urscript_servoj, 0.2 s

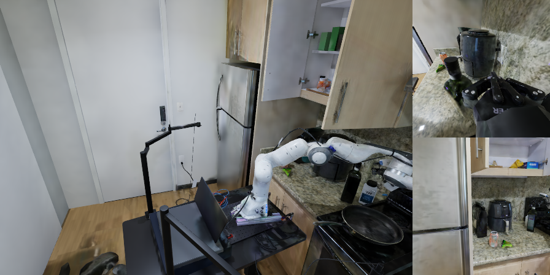R joints -37 48 -13 -62 75 77 60, 671 -290 261, 43 85 -31, 90 -44 3, 0. Camera -820 -911 1013, 38 83 -41, 91 -41 0
servoj([-0.6433, 0.8356, -0.2207, -1.0767, 1.3075, 1.3475, 1.0519])
rq_move(255)

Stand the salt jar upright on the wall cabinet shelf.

servoj([-0.6502, 0.8214, -0.2292, -1.1110, 1.3110, 1.3660, 1.0459])
rq_move(139)
